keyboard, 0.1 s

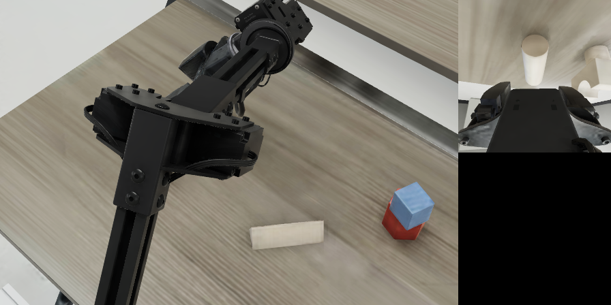R -51 529 546, -68 71 18, -26 0 -96, 52. Camera 595, 0 76 65, 100 0 0

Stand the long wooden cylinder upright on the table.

> f1
